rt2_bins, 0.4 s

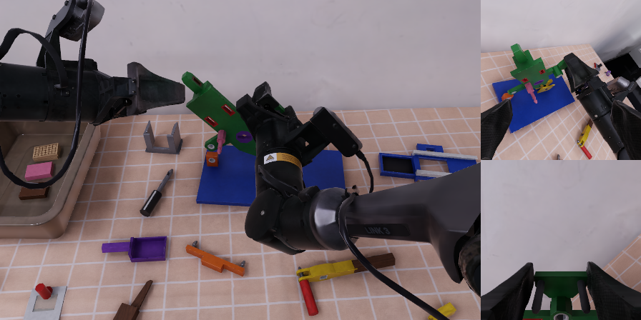R 486 -27 163, 100 -2 -4, -4 -65 -76, 50. L 413 132 234, 45 -78 -43, -53 -62 58, 100. Camera 14 18 543, 68 2 -73, -1 -100 -3

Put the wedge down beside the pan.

0 128 128 128 128 128 128 156 128 128 127 128 128 128 1
